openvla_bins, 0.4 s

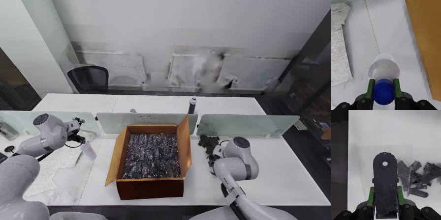R 347 381 873, 1 69 72, -20 -70 68, 32. L -573 214 948, 3 50 86, 97 18 -14, 31. Camera 1152, 3 -70 -72

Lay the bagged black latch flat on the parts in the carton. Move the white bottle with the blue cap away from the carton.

99 60 79 128 129 131 0 96 106 154 128 128 128 0
